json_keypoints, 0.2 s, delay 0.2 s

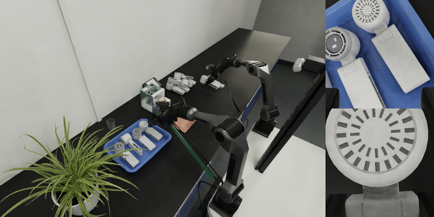R 482 -457 79, 46 10 -88, -4 -99 -14, 44. L 453 216 145, 58 -5 -82, -46 -84 -28, 62. Camera 0 741 842, 48 -60 -64, -78 -62 0
{"right": {"points": [426.8, -470.0, 185.4, 483.0, -425.8, 83.9, 480.3, -489.1, 74.9]}, "left": {"points": [384.0, 221.0, 243.1, 434.3, 181.3, 133.8, 472.2, 249.7, 156.7]}}

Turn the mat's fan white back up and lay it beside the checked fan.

{"right": {"points": [423.2, -499.6, 190.0, 481.7, -489.1, 85.2, 481.8, -509.1, 85.2]}, "left": {"points": [394.6, 255.6, 232.5, 449.2, 209.5, 127.8, 469.1, 288.3, 135.3]}}
